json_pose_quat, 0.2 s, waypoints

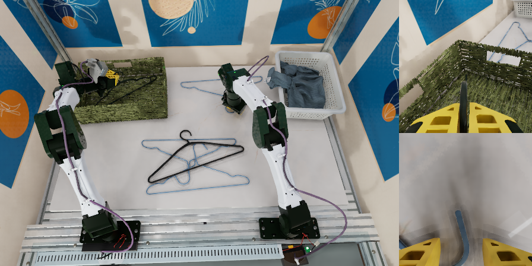R 507 -163 13, 15 -14 -98, -65 -76 1, 33. L 564 327 174, 58 -77 -26, -81 -57 -13, 4. Camera -167 -5 971, 50 0 -87, -2 -100 -1
{"right": {"position": [0.507, -0.163, 0.013], "rotation": [0.039, 0.934, -0.343, 0.094], "gripper": 0.033}, "left": {"position": [0.564, 0.327, 0.174], "rotation": [0.235, 0.685, -0.400, 0.562], "gripper": 0.004}}

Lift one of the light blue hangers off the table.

{"right": {"position": [0.504, -0.164, 0.006], "rotation": [0.045, 0.935, -0.342, 0.087], "gripper": 0.000}, "left": {"gripper": 0.030}}
